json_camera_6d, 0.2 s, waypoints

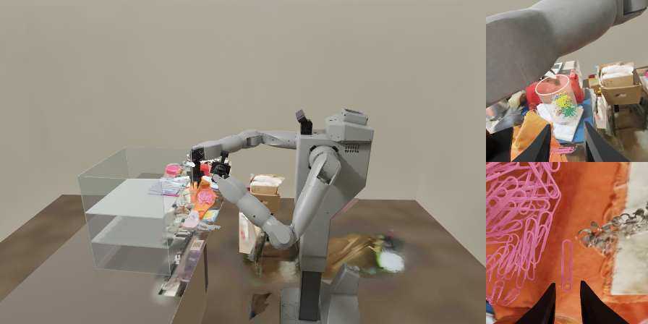R -285 150 1916, -5 93 36, -98 3 -21, 21. L -122 18 1804, 0 -25 97, 97 25 6, 28. Base. Head 0 34. Camera 851, 0 -94 -34
{"right": {"position": [-0.285, 0.150, 1.916], "rotation": [0.211, 0.361, -0.908, -0.976, 0.033, -0.214], "gripper": 0.021}, "left": {"position": [-0.122, 0.018, 1.804], "rotation": [0.259, -0.935, -0.241, 0.966, 0.252, 0.062], "gripper": 0.028}, "base": [0.000, 0.000, 0.000], "head": [0.000, 0.589]}

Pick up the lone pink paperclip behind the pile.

{"right": {"position": [-0.285, 0.153, 1.917], "rotation": [0.211, 0.361, -0.908, -0.976, 0.033, -0.214], "gripper": 0.022}, "left": {"position": [-0.122, 0.018, 1.804], "rotation": [0.258, -0.936, -0.241, 0.966, 0.250, 0.062], "gripper": 0.027}, "base": [0.000, 0.000, 0.000], "head": [0.000, 0.587]}
